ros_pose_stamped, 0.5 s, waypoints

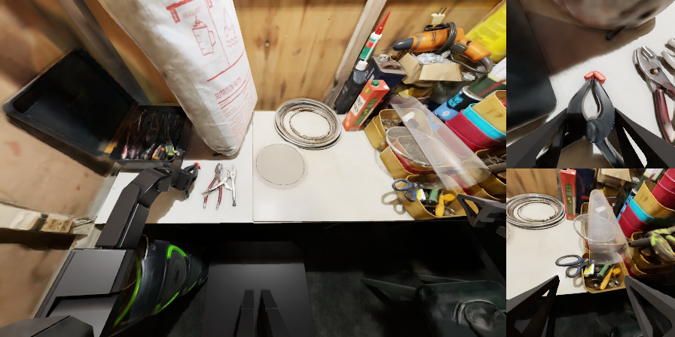R 333 -546 226, 81 -18 -56, -8 -98 19, 99. L 510 293 24, 55 -19 -82, -43 -90 -8, 65. Base. Camera 218 28 576, 50 -1 -87, -1 -100 0
right_pose: {position: {x: 0.3331, y: -0.5462, z: 0.2257}, orientation: {x: 0.882, y: 0.009, z: 0.459, w: 0.104}}
right_gripper: {position: 0.0994}
left_pose: {position: {x: 0.5096, y: 0.2928, z: 0.0239}, orientation: {x: 0.927, y: -0.221, z: 0.302, w: 0.030}}
left_gripper: {position: 0.0651}
base: {forward: 0.0000, left: 0.0000, turn_left: 0.000}

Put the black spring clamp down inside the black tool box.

right_pose: {position: {x: 0.3334, y: -0.5462, z: 0.2258}, orientation: {x: 0.882, y: 0.009, z: 0.460, w: 0.105}}
right_gripper: {position: 0.0992}
left_pose: {position: {x: 0.4985, y: 0.2843, z: 0.1220}, orientation: {x: 0.931, y: -0.220, z: 0.288, w: 0.044}}
left_gripper: {position: 0.0542}
base: {forward: -0.0003, left: 0.0000, turn_left: 0.000}
